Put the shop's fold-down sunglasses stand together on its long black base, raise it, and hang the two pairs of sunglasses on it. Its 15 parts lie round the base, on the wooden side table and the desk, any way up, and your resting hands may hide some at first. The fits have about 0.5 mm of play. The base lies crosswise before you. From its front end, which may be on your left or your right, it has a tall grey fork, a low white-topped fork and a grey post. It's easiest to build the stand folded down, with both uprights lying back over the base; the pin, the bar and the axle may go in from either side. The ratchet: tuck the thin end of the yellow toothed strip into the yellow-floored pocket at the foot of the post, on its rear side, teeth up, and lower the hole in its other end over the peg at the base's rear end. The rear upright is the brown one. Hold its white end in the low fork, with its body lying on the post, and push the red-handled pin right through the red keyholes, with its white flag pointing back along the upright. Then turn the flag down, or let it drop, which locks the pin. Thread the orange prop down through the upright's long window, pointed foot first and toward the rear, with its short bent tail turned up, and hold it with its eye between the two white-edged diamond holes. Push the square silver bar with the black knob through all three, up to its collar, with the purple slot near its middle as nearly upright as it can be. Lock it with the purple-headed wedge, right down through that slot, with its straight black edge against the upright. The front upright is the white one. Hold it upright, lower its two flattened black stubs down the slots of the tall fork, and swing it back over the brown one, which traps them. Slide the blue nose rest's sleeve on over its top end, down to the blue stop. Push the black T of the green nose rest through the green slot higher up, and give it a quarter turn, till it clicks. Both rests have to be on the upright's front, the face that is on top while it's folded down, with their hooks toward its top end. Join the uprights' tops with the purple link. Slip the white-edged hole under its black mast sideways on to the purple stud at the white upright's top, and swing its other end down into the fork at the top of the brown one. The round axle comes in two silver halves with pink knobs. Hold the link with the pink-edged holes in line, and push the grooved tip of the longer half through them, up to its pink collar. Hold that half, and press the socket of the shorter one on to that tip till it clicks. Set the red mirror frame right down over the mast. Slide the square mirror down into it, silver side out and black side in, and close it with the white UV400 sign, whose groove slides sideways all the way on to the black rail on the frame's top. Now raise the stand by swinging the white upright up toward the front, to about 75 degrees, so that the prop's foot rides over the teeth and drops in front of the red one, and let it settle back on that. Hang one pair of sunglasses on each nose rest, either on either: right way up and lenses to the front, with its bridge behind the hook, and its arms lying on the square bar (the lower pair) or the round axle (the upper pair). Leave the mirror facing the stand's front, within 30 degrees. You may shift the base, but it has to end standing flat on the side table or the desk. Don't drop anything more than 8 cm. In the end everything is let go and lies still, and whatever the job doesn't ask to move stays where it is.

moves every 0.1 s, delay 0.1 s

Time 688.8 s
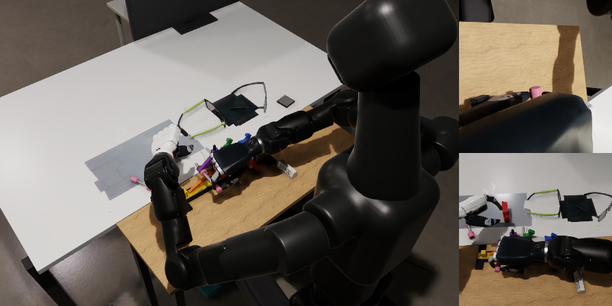C548 R491746438471581449426447459015e586711484 L468722472534575556466454582030e473730375

L455433526503500543500e457428514
L461442516503499535500e469440508
L474459509502498523500e481460503
L488481503501499511500e492481501
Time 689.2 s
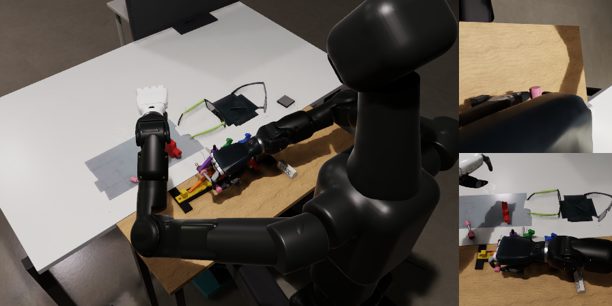C548 R491746438470581449426447459015e586711484 L454701480495580559491441580030e459709379

L496495501500500504500
hold
hold
hold
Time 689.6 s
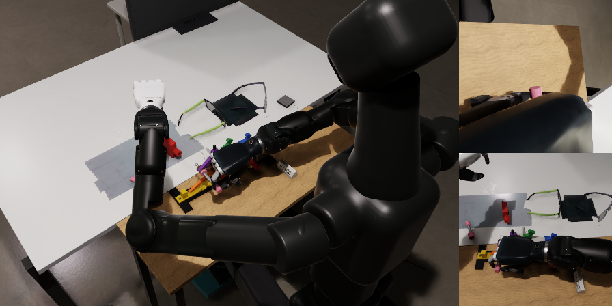C548 R491746438470581449426447459015e586711484 L453700480494580559492441580030e458706379

hold
hold
L498504501499500502500e500500499
L493515502497500508500e499498497
L487530502494500516500e497497495
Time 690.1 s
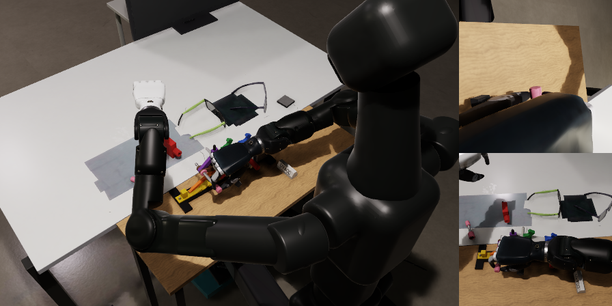C548 R491746438470581449426447459015e586711484 L451704481487581557497442581030e457706378

L481546499489502523500e495495492
L478559494485505527500e494493490
L475568487482508529500e494492489
L474573478479511529500e494492488
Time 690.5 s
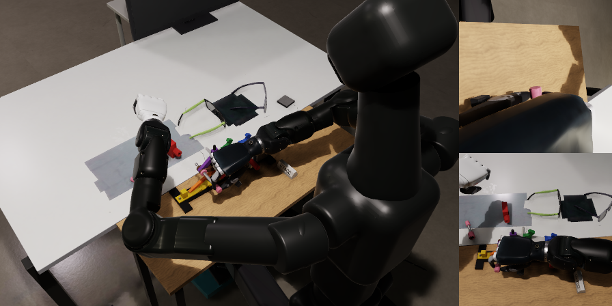C548 R491746438470581449426447459015e586711484 L444724479462581546520459589030e456704375

L474574469477512527500e494492488
L475570462477513524500e494492488
L478560460479512519500e495492489
L481546464482509514500e496494492
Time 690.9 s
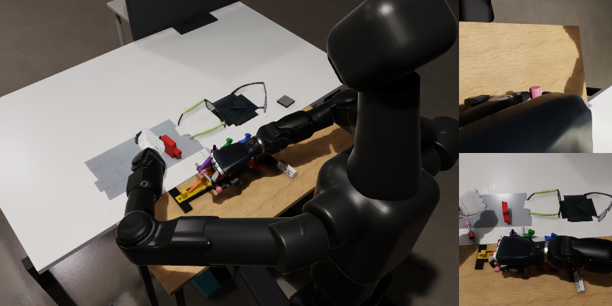C548 R491746438470581449426447459015e586711484 L434755463441575529547502588030e454701371

L487527476488506508500e498496495
L495510490495503503500e499498498
hold
L500498502
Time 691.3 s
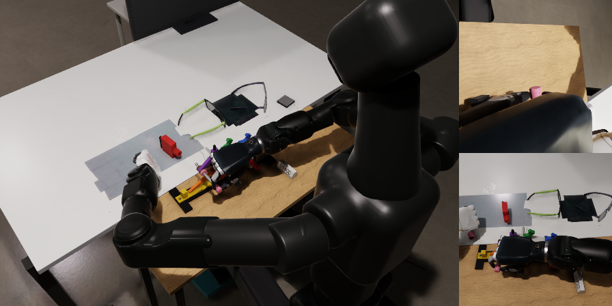C548 R491746438470581449426447459015e586711484 L431760458438575526550511586030e453700370

L500498502
L500499501
hold
hold
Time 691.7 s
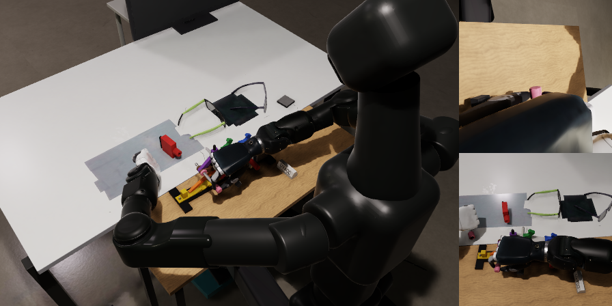C548 R491746438470581449426447459015e586711484 L431759459438574526550511586030e453701370

hold
L498505502
L495509504501499500500
L495511504
L502509505
L503508504e501496508
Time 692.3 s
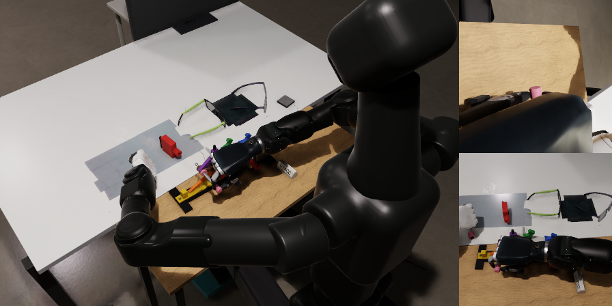C548 R491746438470581449426447459015e586711484 L428761459438574526548511587030e454701371

L501508504e500494509
L499508504
L499506506
L501506506
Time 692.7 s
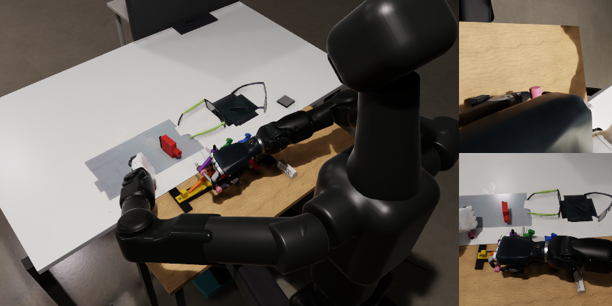C548 R491746438470581449426447459015e586711484 L426764460437574526548511587030e454701373

L503505504
L505503503
L505502503
L504502503
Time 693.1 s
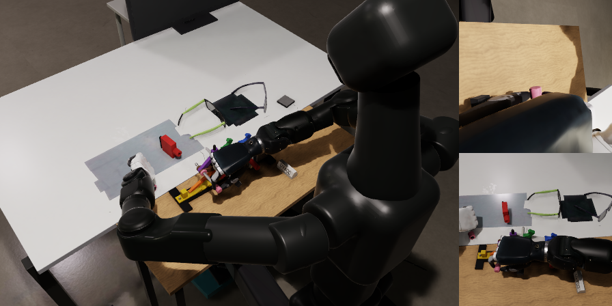C548 R491746438470581449426447459015e586711484 L426765460437574526548511587030e454701374

L504502503
L503501502
L502501501
hold
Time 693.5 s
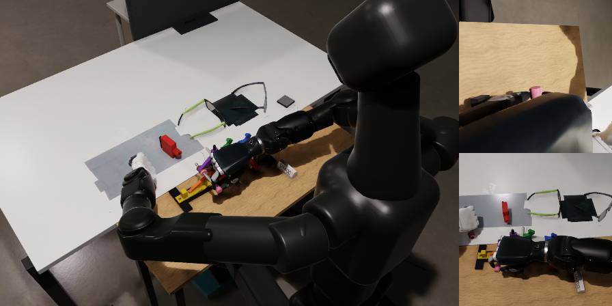C548 R491746438470581449426447459015e586711484 L427765461438574526549511587031e454701374

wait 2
L500500500500500500467
L500500500500500500467
L500500500500500500490
L500500500500500500490
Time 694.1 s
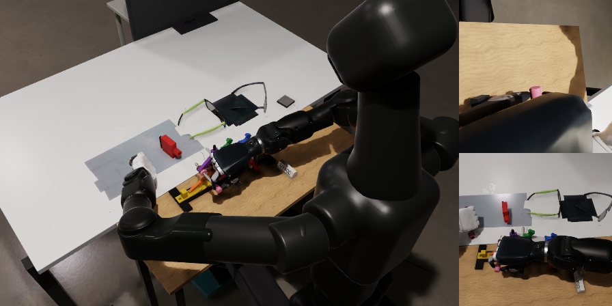C548 R491746438470581449426447459015e586711484 L427765461438574526549511587014e454700374

L500500500500500500490
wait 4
L502477503501501499490
L504455505503502498490
L508454514508504496490
L508463521512505495490
L511480517509506495490e499490504
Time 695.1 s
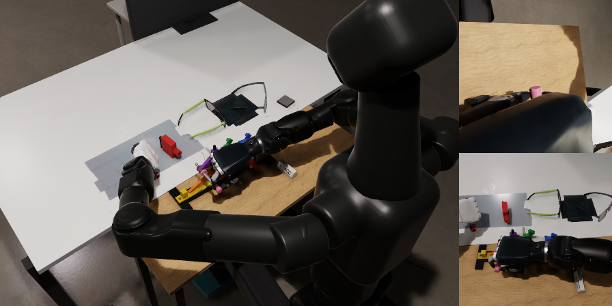C548 R491746438470581449426447459015e586711484 L433751467444574537555500583014e453696374

L514486516509506494490e500493505
L517483520511508494490
L512487515508505496490
L515489515509505495490
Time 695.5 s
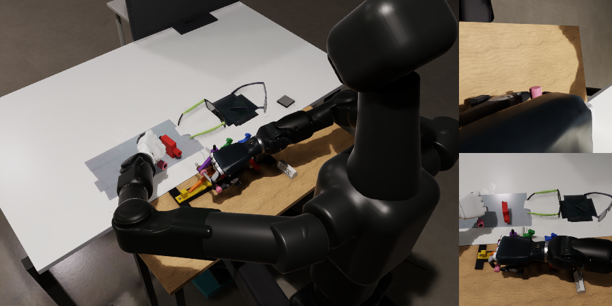C548 R491746438470581449426447459015e586711484 L439748472454574550562487577014e453695375

L520487518513508492490
L524488519515509491490
L523493516514509492490
L523496513513509492490e507513509
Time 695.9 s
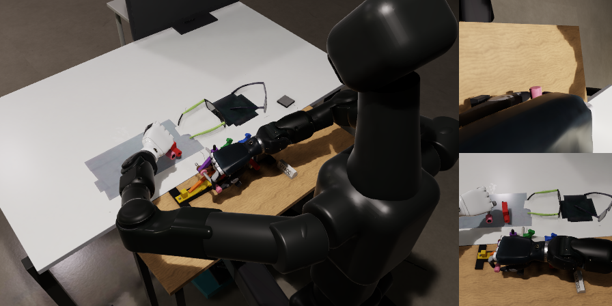C548 R491746438470581449426447459015e586711484 L448742480469566569569466564014e455699378

L522498511513508492490e508515510
L522503507513508493490
L520508504512507493490
L515510502508505494490
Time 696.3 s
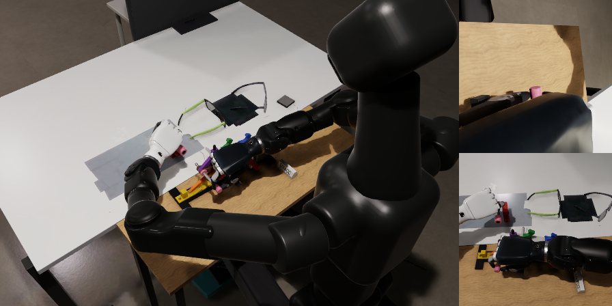C548 R491746438470581449426447459015e586711484 L457741483485554583571448547014e458705380

L510508498504502496490
L508504495503501498490
L506501493503501499490
L505501493
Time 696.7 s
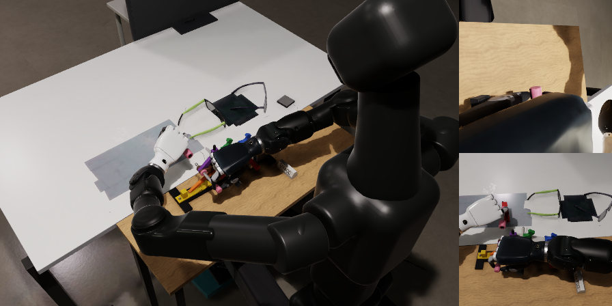C548 R491746438470581449426447459015e586711484 L462743483490550586570443542014e460709381

L503501493502501499490
L501500492
L500500492502500500490
L498500493
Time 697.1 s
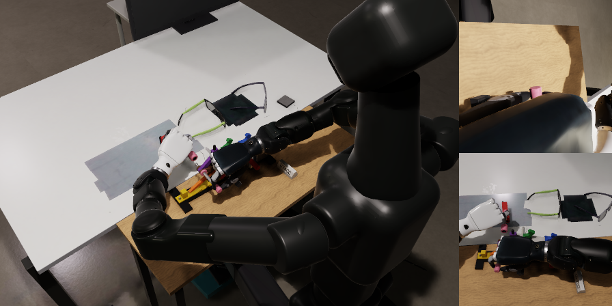C548 R491746438470581449426447459015e586711484 L465744481492548587570441539014e460711379

L496500495
L495498497
L495498498
L495498498
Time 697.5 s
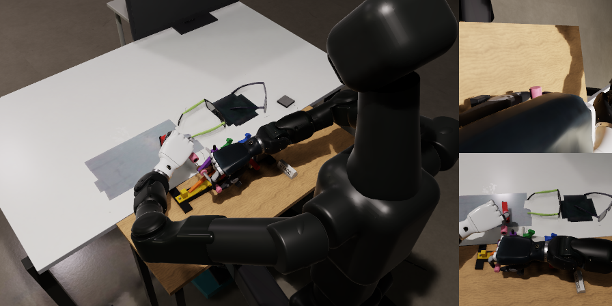C548 R491746438470581449426447459015e586711484 L464744480492548587570441539014e459711378

L495498498
L496498498
L498499499
hold
hold
